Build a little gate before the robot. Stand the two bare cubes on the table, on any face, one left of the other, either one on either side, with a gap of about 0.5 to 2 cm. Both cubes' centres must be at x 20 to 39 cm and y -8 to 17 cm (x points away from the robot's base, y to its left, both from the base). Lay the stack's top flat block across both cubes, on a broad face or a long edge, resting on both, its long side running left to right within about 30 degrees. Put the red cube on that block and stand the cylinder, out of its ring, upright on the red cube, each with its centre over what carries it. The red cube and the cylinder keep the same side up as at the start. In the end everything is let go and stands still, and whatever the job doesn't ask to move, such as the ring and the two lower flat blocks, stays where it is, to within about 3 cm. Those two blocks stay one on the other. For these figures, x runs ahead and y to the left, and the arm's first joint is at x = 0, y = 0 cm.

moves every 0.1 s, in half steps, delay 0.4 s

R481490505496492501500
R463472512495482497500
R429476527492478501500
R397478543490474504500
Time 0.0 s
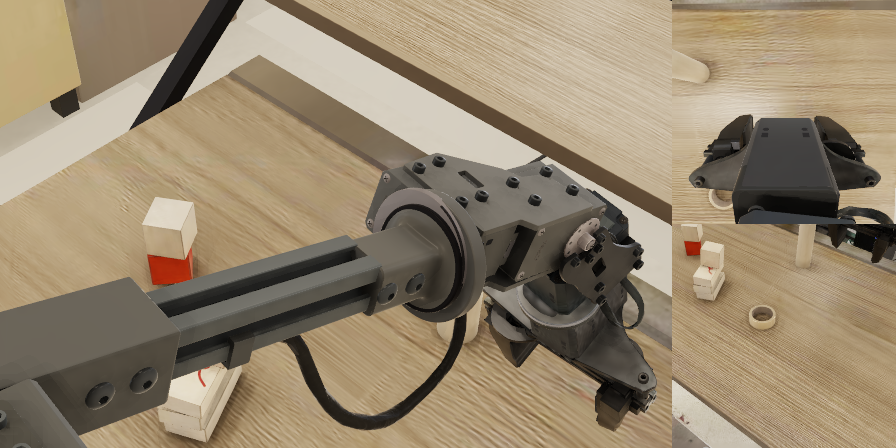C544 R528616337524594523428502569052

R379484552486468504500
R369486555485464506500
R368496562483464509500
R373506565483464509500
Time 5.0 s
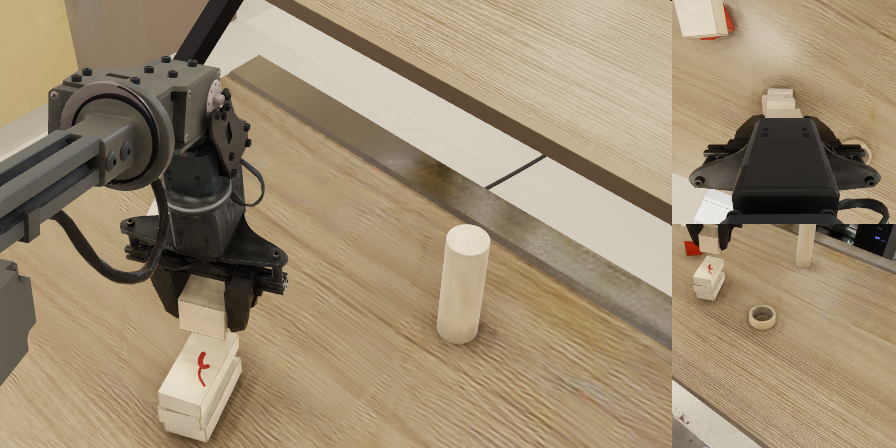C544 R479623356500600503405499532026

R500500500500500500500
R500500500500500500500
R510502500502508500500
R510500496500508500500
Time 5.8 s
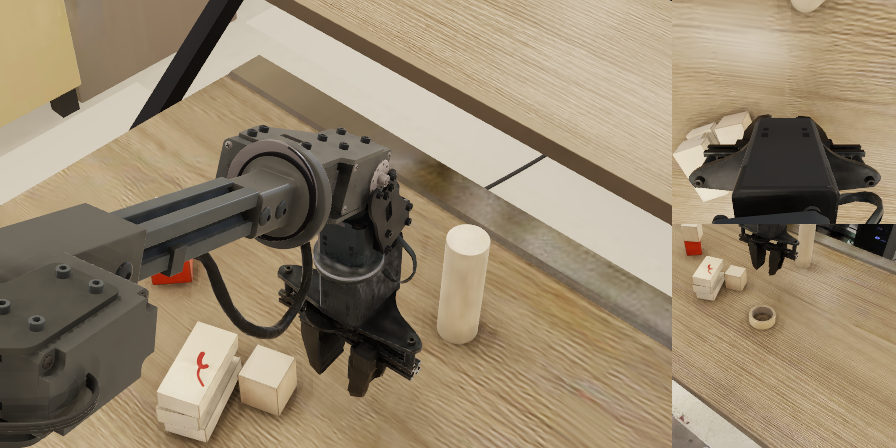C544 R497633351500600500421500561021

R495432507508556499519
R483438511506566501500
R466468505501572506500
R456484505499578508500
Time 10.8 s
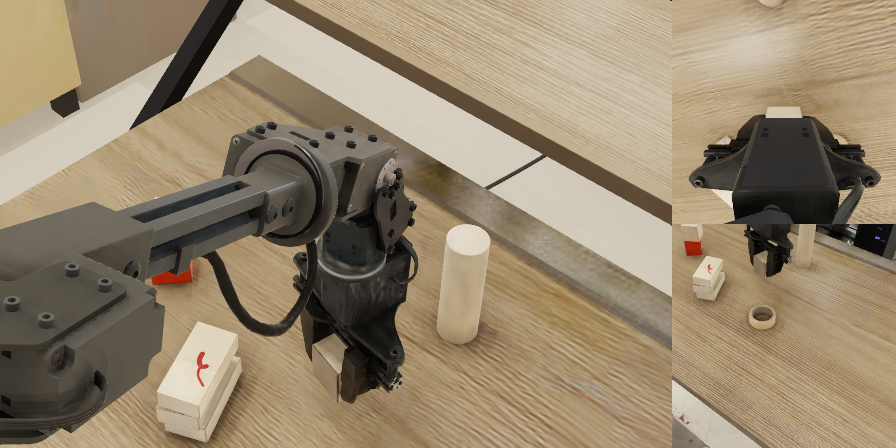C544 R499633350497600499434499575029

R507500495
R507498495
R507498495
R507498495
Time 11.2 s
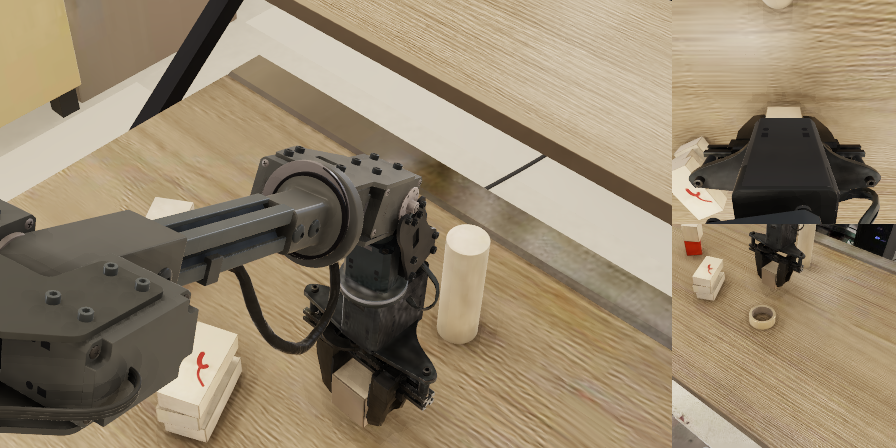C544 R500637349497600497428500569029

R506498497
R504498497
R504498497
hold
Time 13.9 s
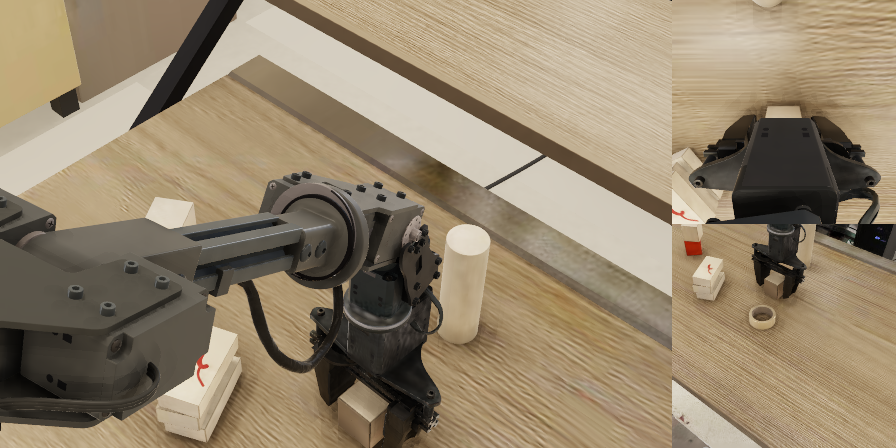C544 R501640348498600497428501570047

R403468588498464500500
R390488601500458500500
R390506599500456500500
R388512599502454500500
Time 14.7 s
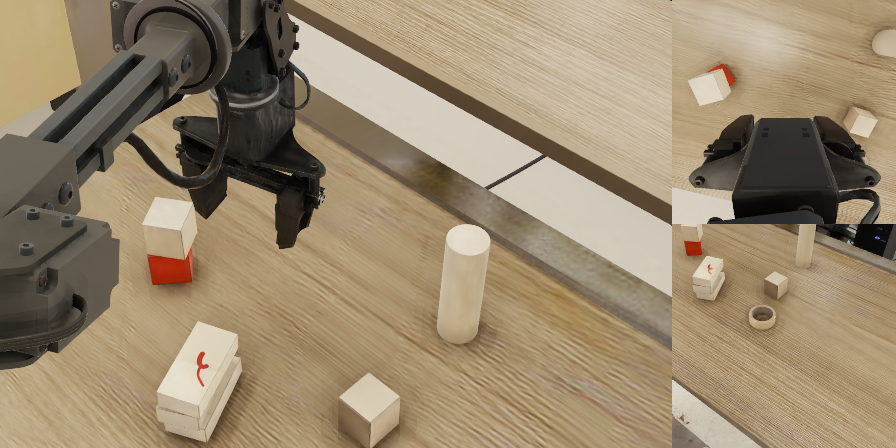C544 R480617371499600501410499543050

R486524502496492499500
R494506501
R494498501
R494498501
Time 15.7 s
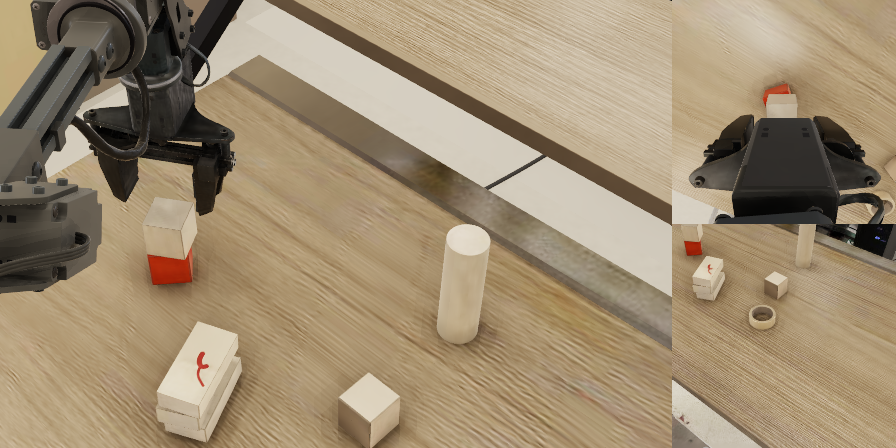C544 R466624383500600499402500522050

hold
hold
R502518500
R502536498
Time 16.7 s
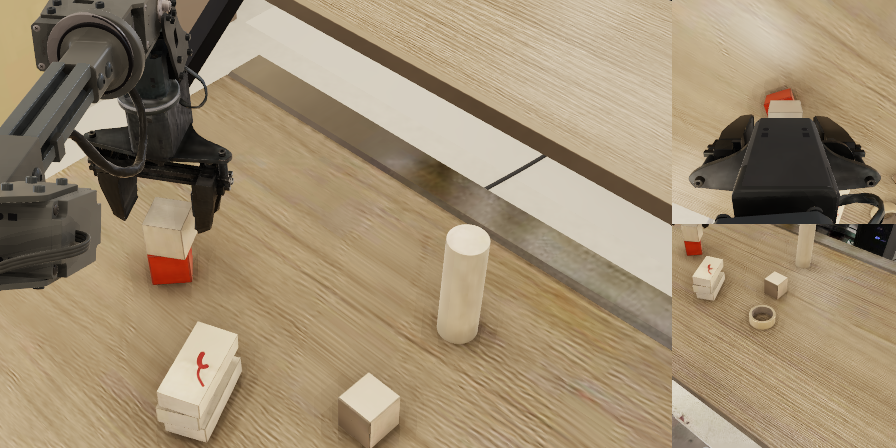C544 R466631383500600500402500521050

hold
hold
hold
hold
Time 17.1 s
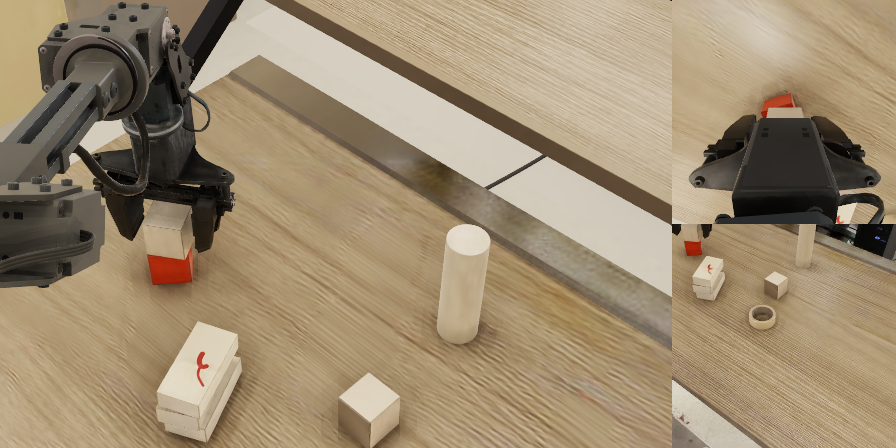C544 R466634383500600500402500521046

R500500500500500502472
R500500500500500502472
R502500500500502500484
R502500500500500500491
R500500500500500500490
R500500500500502500490
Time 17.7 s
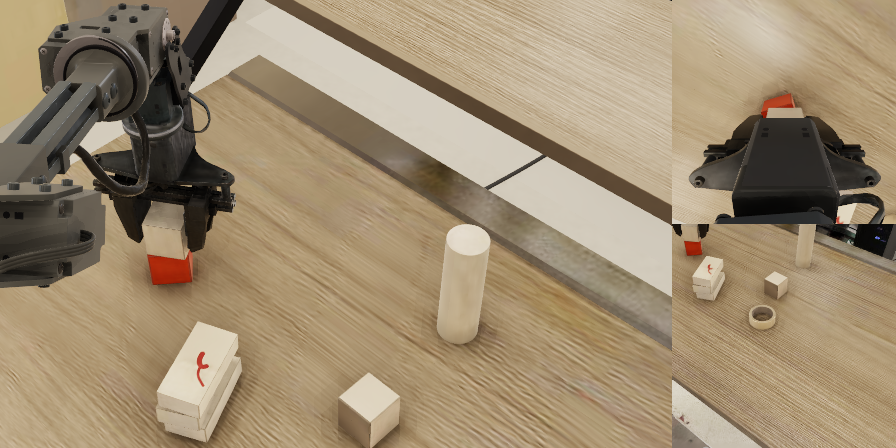C544 R466634383500600500402500521032

R501460504506500501490
R499420508512500500490
R531418477508486497490
R562424446504472497490
R586448419499454496490
R609468408501442496490
R609494408501436496490
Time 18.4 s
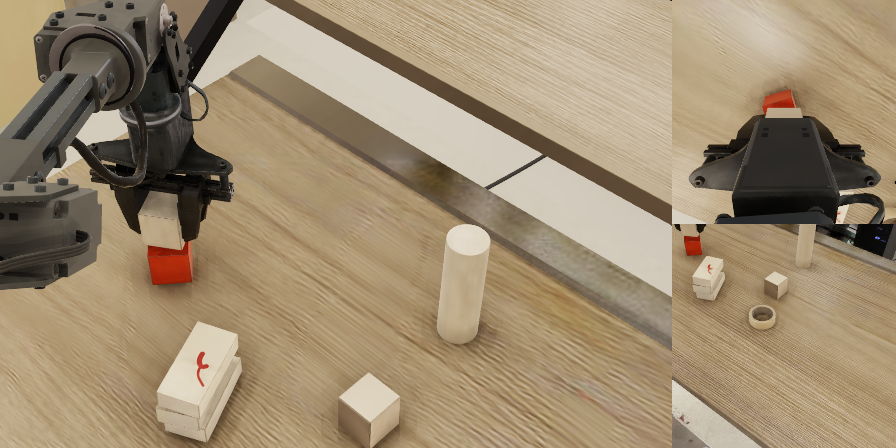C544 R466626383501600504401500514029

R605512408501430494490
R572558432496438499490
R545592454490444502490
R521576476492462501490
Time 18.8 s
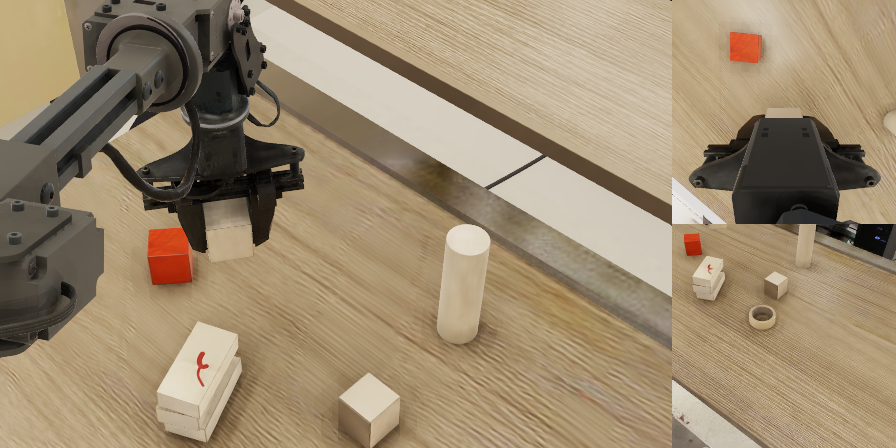C544 R483621366501600503406502467029

R504550487495482505490
R503520495498492502490
R504504497
R504500497
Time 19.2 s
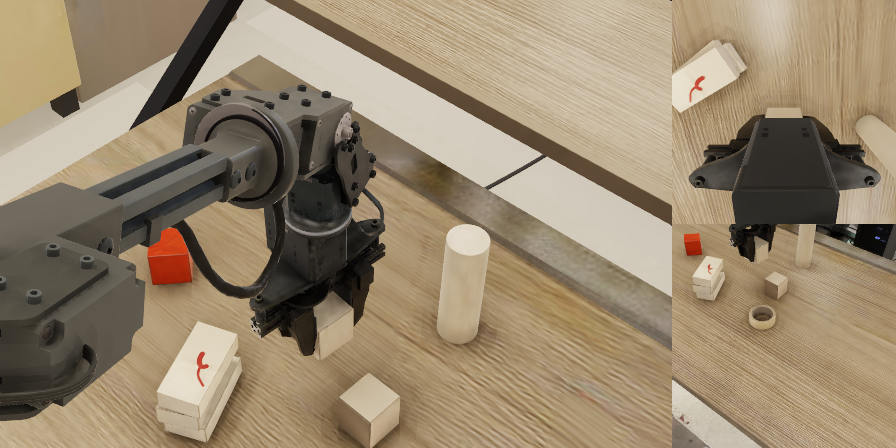C544 R492632357501600501426501433029

R504498497
R504498499
hold
hold
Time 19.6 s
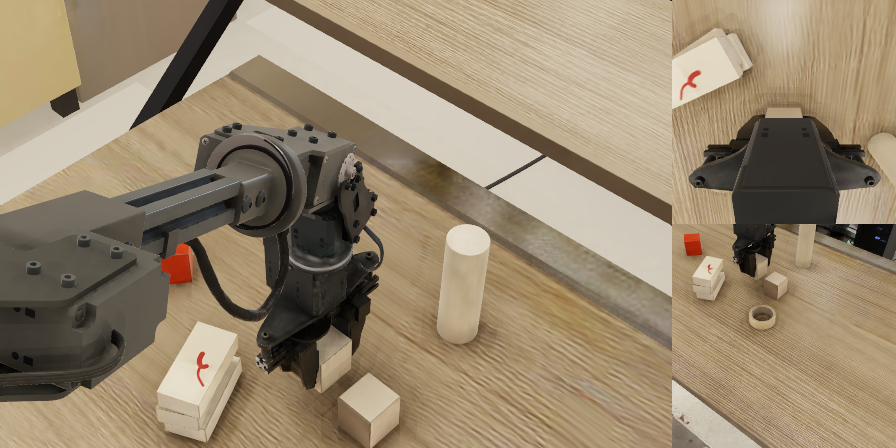C544 R492637356499600500431499428029

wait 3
R500512500
R500524500
R500528498
R499526494
R498514498
R498506498
hold
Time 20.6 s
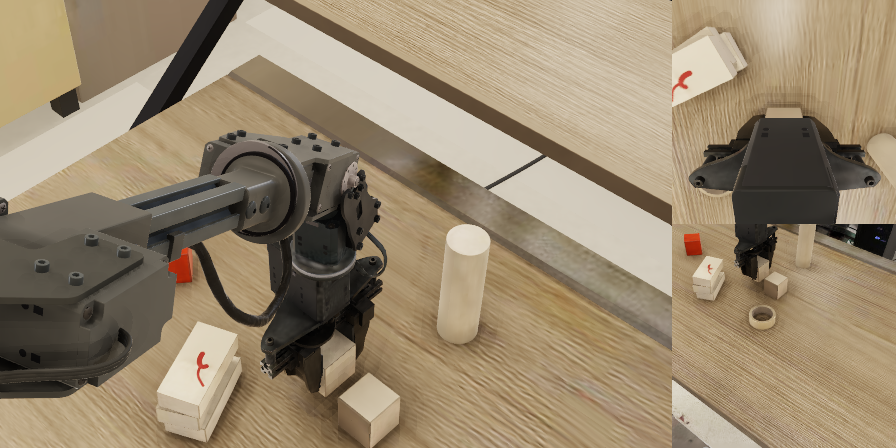C544 R493639356500600500431500428029

hold
R500502500500500500516
R500502500500500500516
R500502500500500500512
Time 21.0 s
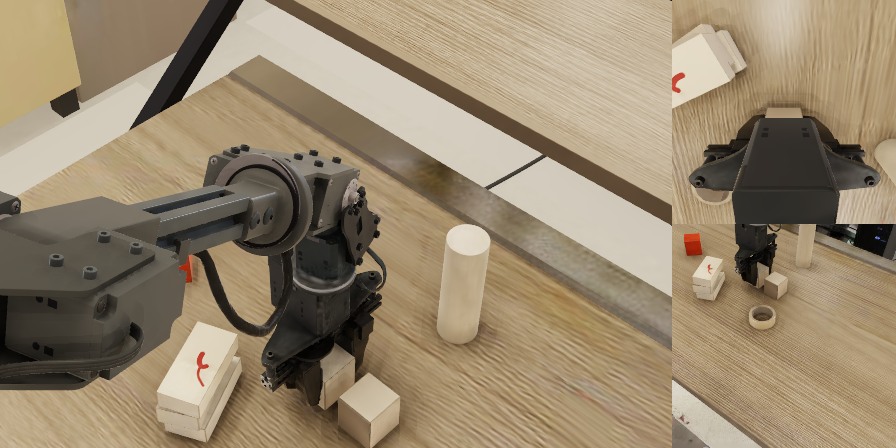C544 R493641356499600500431499428029

hold
hold
hold
hold
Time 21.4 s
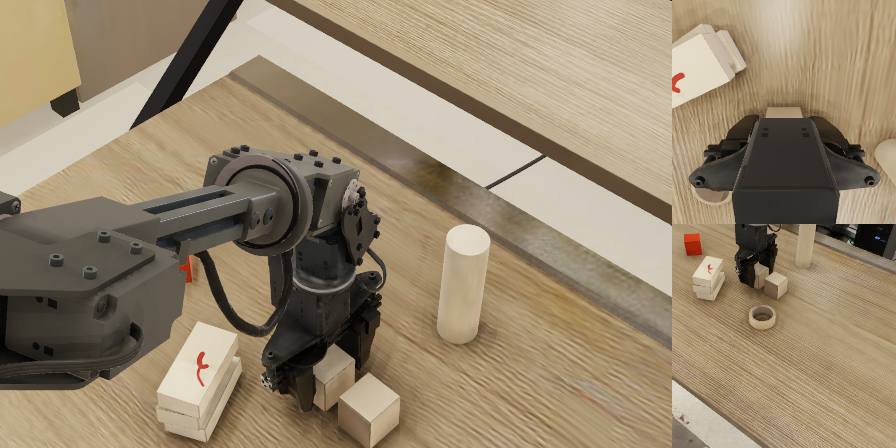C544 R493641356500600500431500428043

R501466506506500497508
R504430512511500494508
R506412509510506496505
R503410504506510497500
R488420504506530497500
R476432502506546499500
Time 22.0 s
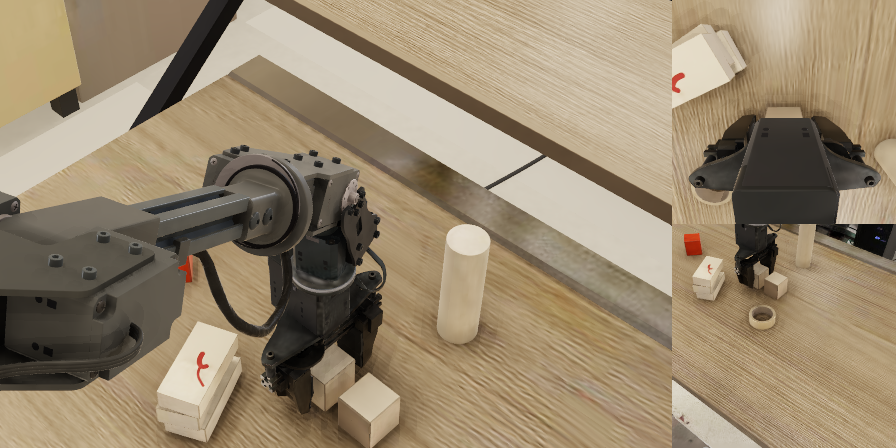C544 R493639356500600501431500428050

R457454495502560502500
R442470489501572504500
R432484495502572502500
R430494495504576501500
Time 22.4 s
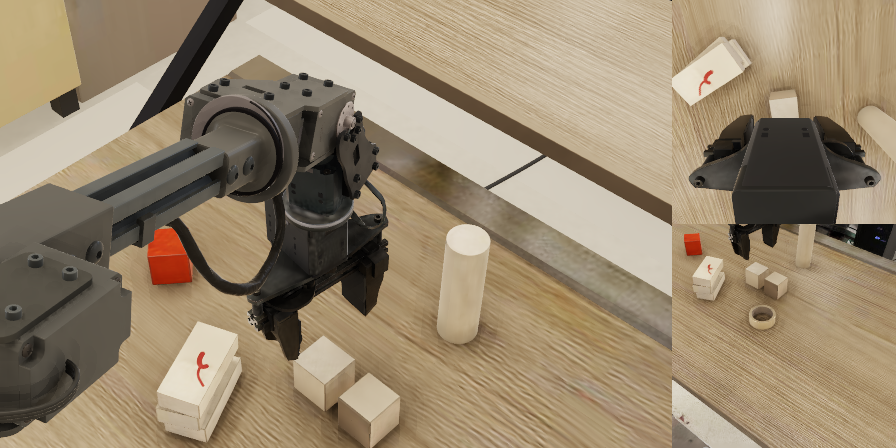C544 R492625356500600502416502445050

R435504496504566501500
R439510498504556501500
R457530497498538502500
R475546496494516501500
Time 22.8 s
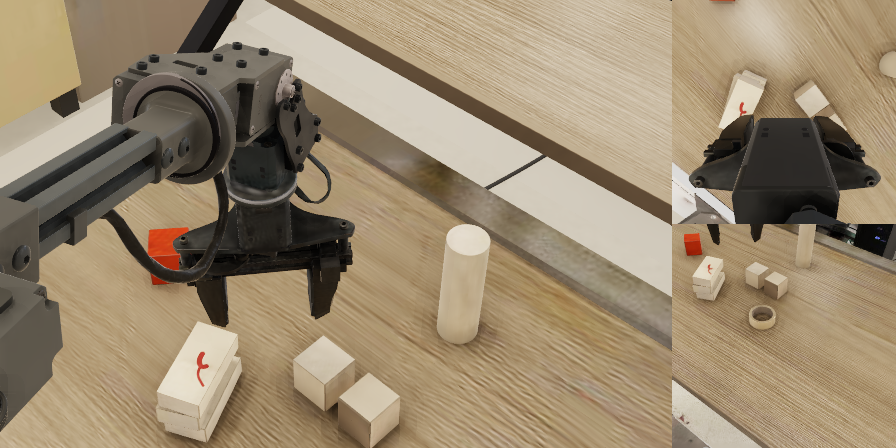C544 R482622354500600502400500503050

R488530498496508501500
R492514499
R494500503
R494498503
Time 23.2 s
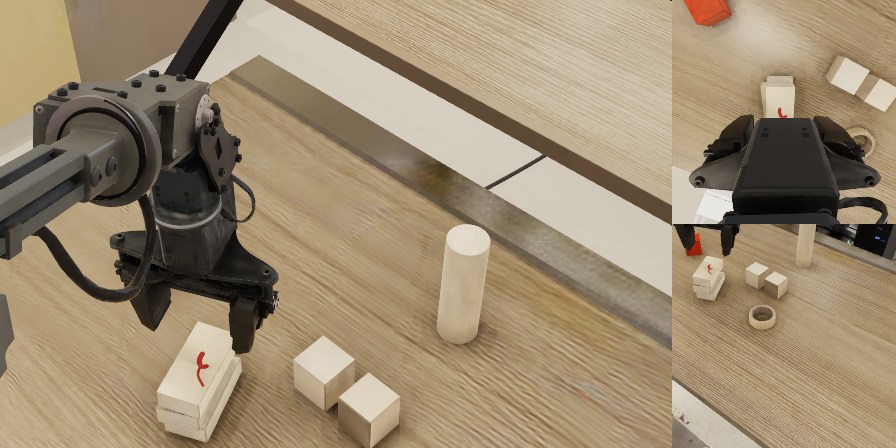C544 R475626353500600502406499533050

R494498503
R494498503
R496498503
hold
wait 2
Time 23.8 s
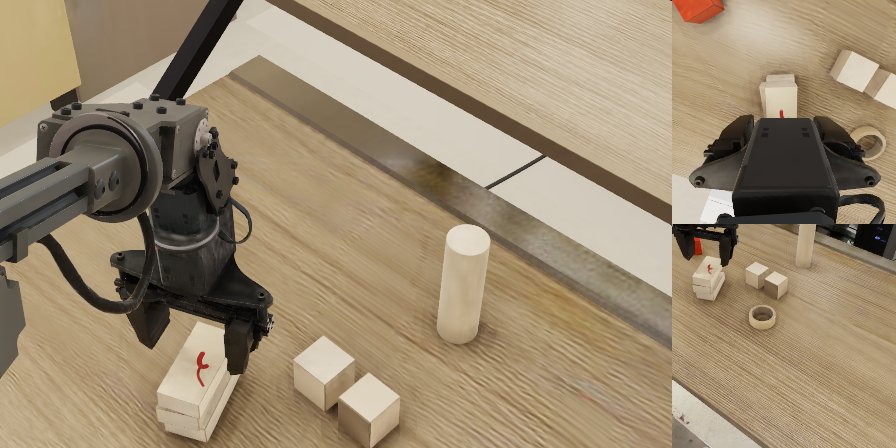C544 R474628353500600500406500534050

R500518500
R500536500
R498538498498500500495
R497534496496500503495
R498518498
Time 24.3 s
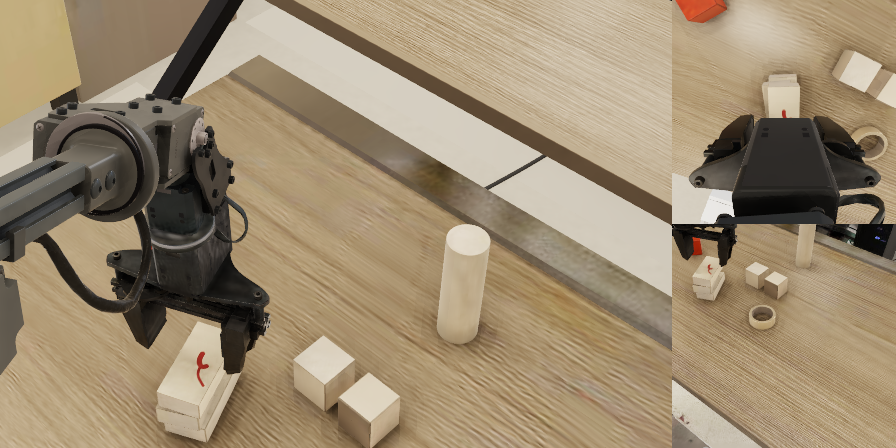C544 R474629353500600502406500534050

R499508496
R500504498
hold
hold
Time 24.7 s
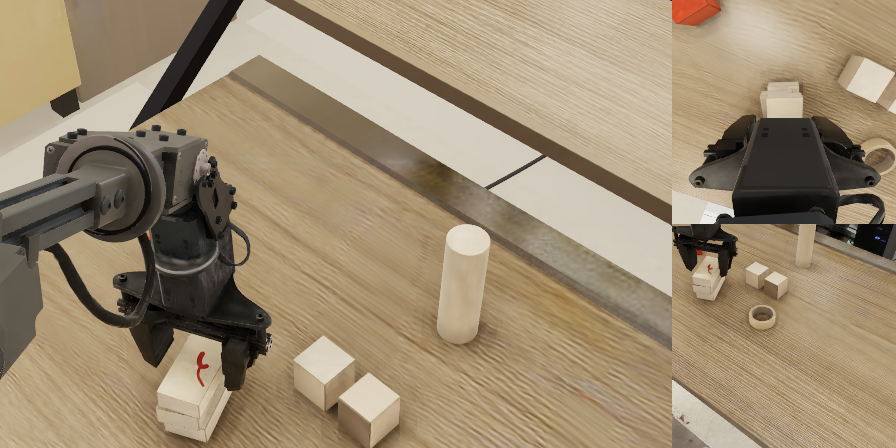C544 R474635353500600501406500534046

R500502498500500500472
R500500498500500500472
R500502498500500500484
R500500500500500500491
R500498500500500500491
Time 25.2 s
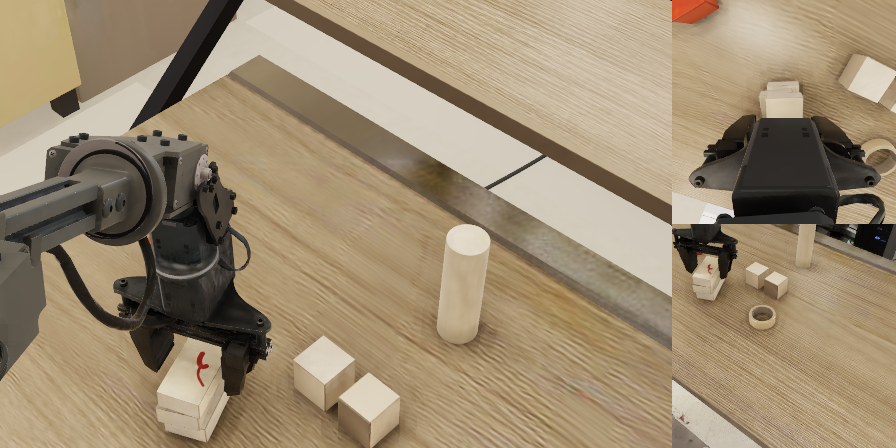C544 R474635353500600501406500534035

R500500500500500500491
R501464506506500499490
R502426512512500496490
R524426508510480496490
R545438505508460497490
R556478497497442496490
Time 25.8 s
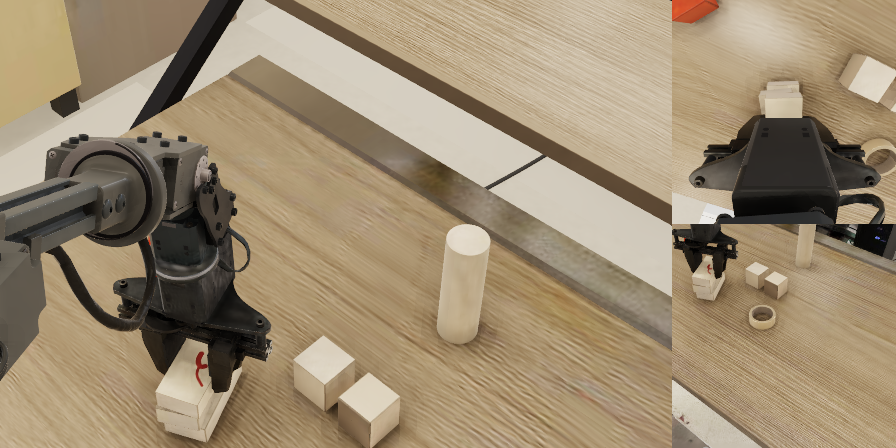C544 R473635353500600500406500534028

R570506493492434499490
R572506495494426499490
R572504495496422499490
R572502495498428498490
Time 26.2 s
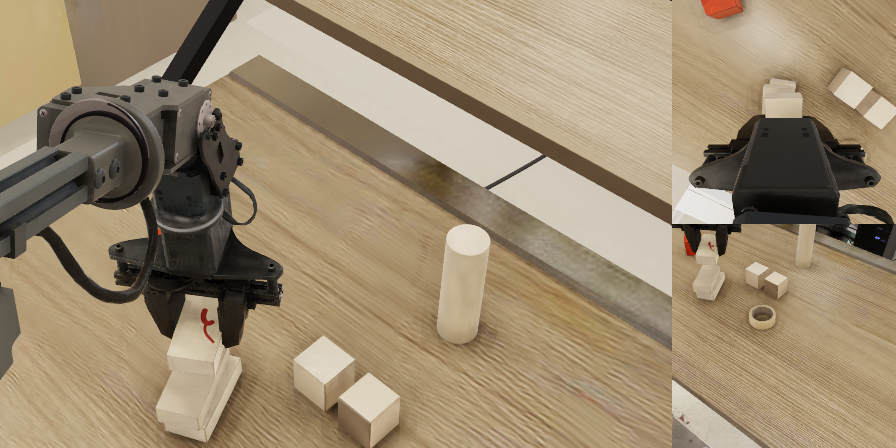C544 R476625354501600504401500510028

R570508495498438498490
R547522492498460500490
R529534489498480500490
R515524492498490500490
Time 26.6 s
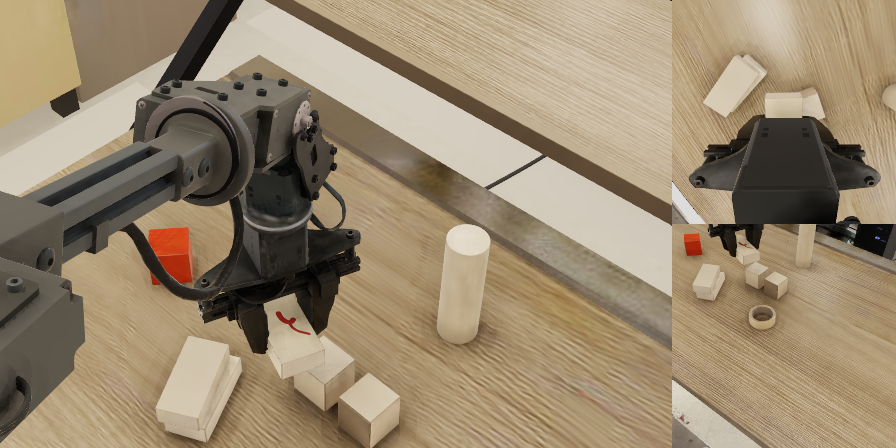C544 R490626354500600502415501447028

R507508495
R506500497
R506498497
R506498497
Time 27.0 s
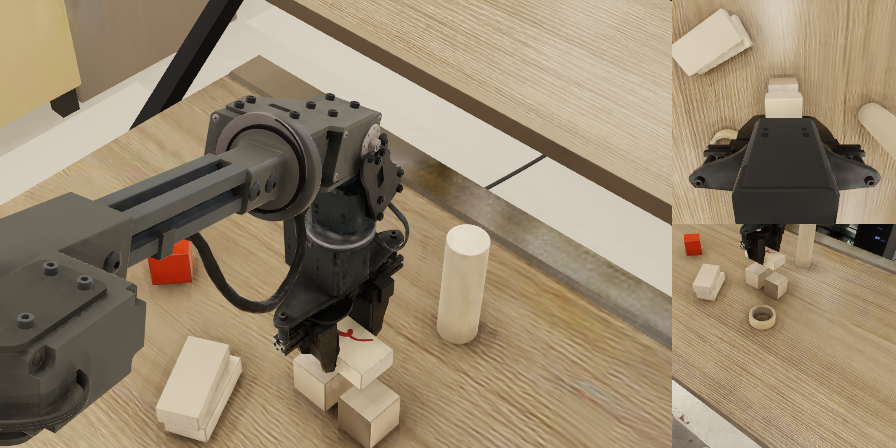C544 R496630353500600500430500429028

R506498497
R506500497
hold
hold
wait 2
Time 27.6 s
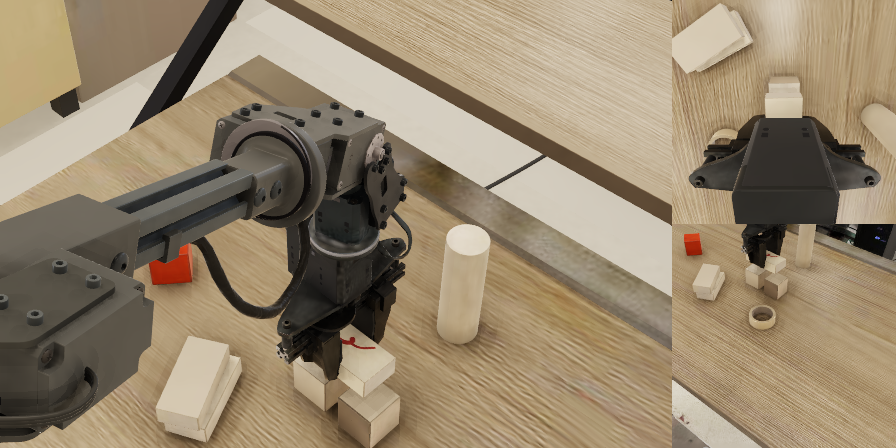C544 R496630353499600500429500429028

R500514500
R498524500
R494528499
R490524502498496500490
R492514503
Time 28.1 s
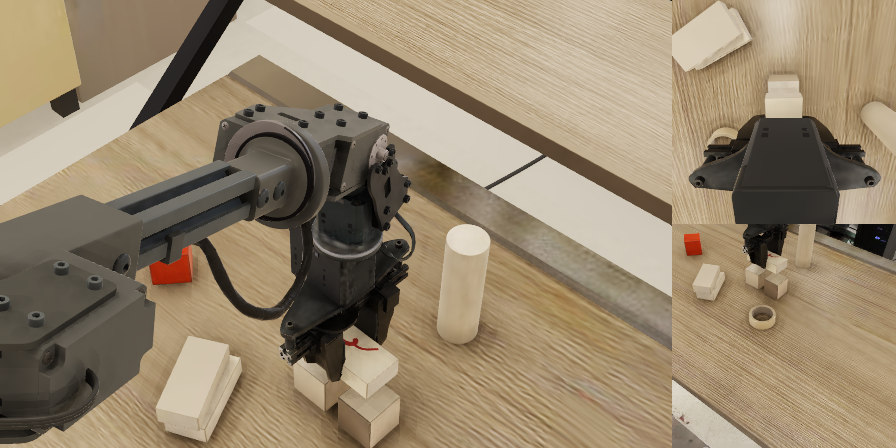C544 R497630353500600501429500429028

R494506501
R496504501
R496504501
R496502501
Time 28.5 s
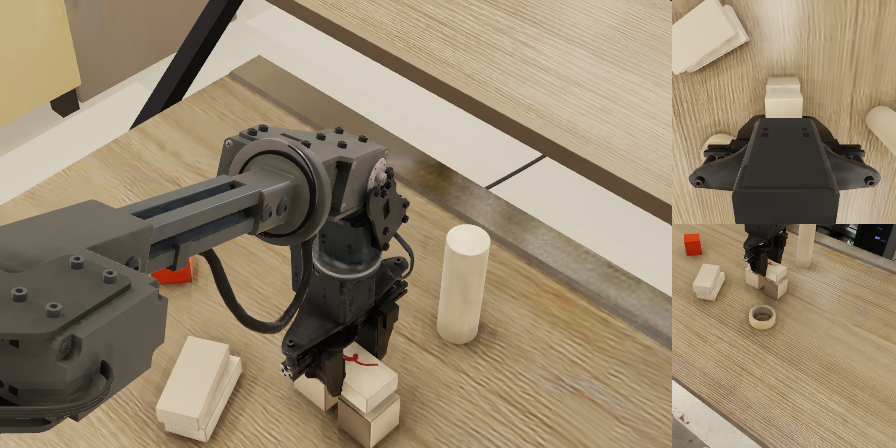C544 R496635353500600501429500429028

R496502501
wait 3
R498500500500500500516
R498500500500500500516
R500500500500500500512
hold
hold
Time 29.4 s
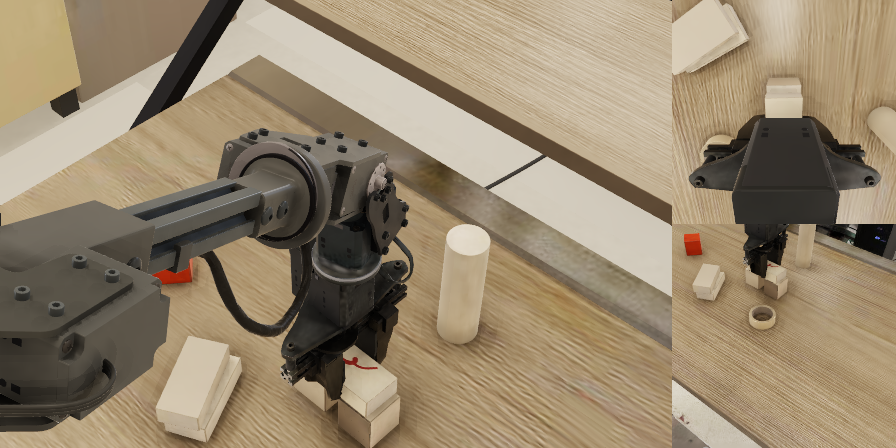C544 R496635353500600501429500429031

hold
R501462506504500497508
R504424512509500494508
R485400523510512496505
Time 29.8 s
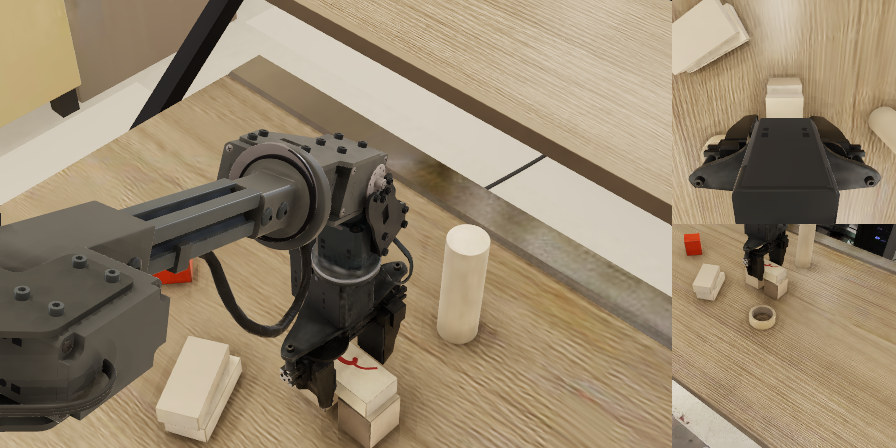C544 R496635352500600500429500429043

R469382535510524498500
R433444565502534500500
R407506590496544503500
R390540599495546505500
R388550597495548505500
